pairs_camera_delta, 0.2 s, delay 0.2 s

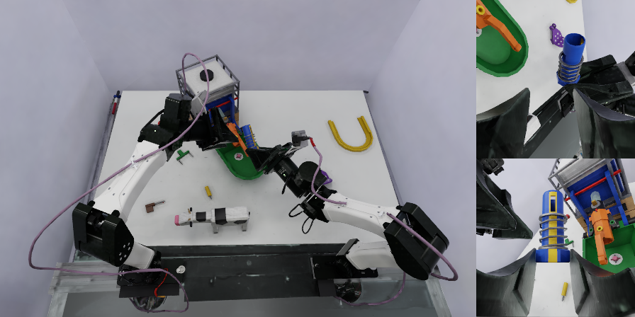R 50 -27 872, -61 -73 31, 59 -15 80, 38. L -29 -55 857, 73 -11 67, 64 -23 -73, 52. Camera 981, 2 -52 -86

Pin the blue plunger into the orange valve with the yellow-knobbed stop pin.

R: position x=+0 y=+0 z=+0 grip=-38 | L: position x=-30 y=+46 z=+46 rotation rx=-15.7 ry=-13.6 rz=-0.3 grip=-10
